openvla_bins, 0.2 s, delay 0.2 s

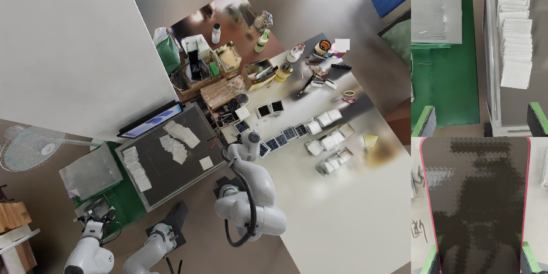R 276 56 1255, -1 16 99, 54 83 -13, 78. L -576 431 933, -23 -26 94, 86 -51 7, 91. Camera 1364, 0 -14 -99

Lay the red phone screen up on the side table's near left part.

128 129 133 128 128 128 107 128 128 128 128 128 128 255
